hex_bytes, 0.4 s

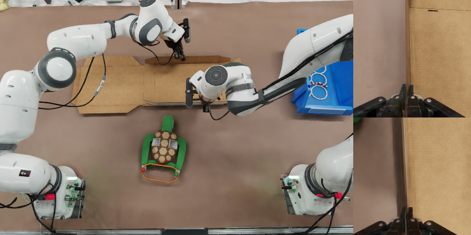R 128 989 453, 0 98 17, 0 -17 98, 3. L 29 994 703, 38 92 -13, 1 -14 -99, 3. Camera 1036, 0 93 36, 100 0 0

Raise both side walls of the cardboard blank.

8CD7B27D28EE802837FFF7A68877DB89780D881FFF
